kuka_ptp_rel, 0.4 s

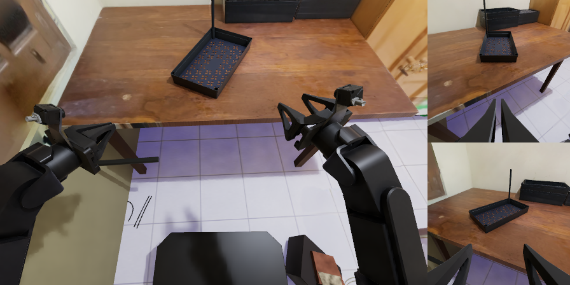R joints 9 12 2 -123 -19 14 31, 497 -149 220, 91 40 -11, 40 -91 0, 61. L joints -18 -28 14 121 39 -24 -35, 456 255 191, 84 -44 -31, -47 -88 0, 6. Torso joints 60. Base. Camera 221 28 537, 49 0 -87, -1 -100 0

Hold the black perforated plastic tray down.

R: GRIP(60.2)
L: GRIP(5.6)
SET_base({forward 20.9, left 0.0, turn_left 0.00})
